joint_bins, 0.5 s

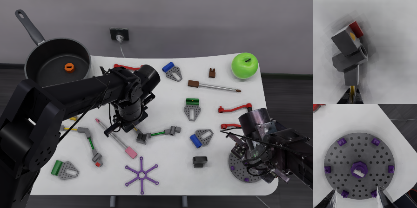R joints 16 78 34 -37 11 57, 216 -275 69, 15 -14 -98, -68 -74 0, 43. L joints -38 130 92 -49 -3 -80, 335 44 17, 0 1 -100, 67 -74 -1, 3. Camera 19 -13 841, 42 -2 -91, 0 -100 2

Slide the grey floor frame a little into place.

128 128 128 128 128 128 127 121 122 117 132 128 110 0
